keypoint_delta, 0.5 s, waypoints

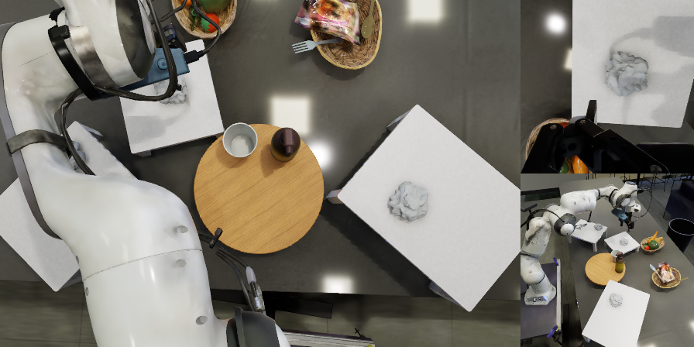R -215 674 263, 0 100 -1, -95 0 -30, 88. Camera 899, -1 100 8, 100 1 0

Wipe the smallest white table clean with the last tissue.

R499500500505500503496500500
